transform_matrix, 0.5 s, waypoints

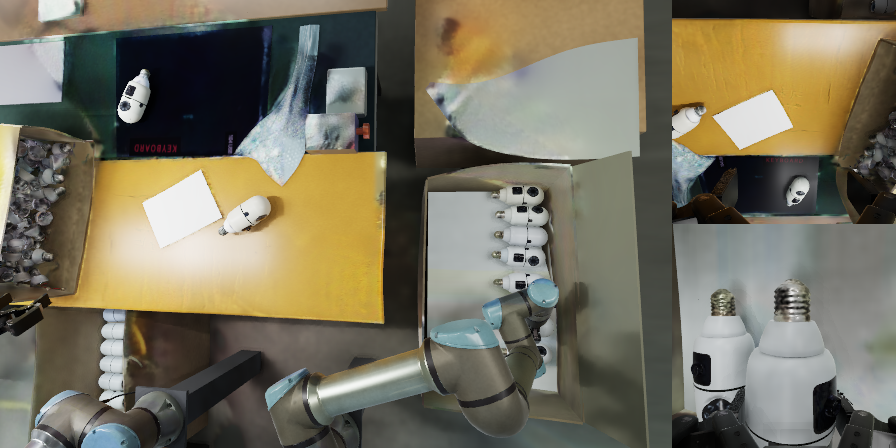R 259 -824 -351, -42 -9 -90, 91 1 -42, 69. L 377 307 409, 46 0 -89, -1 100 0, 88. Camera 487 -483 1192, 6 19 -98, 2 -98 -19
right matrix: -0.048 0.906 -0.420 0.259 0.996 0.010 -0.093 -0.824 -0.080 -0.422 -0.903 -0.351; gripper: 0.069
left matrix: -0.888 -0.007 0.460 0.377 -0.008 1.000 -0.001 0.307 -0.460 -0.005 -0.888 0.409; gripper: 0.088

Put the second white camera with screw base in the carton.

right matrix: -0.050 0.906 -0.420 0.256 0.996 0.012 -0.091 -0.825 -0.077 -0.422 -0.903 -0.360; gripper: 0.029
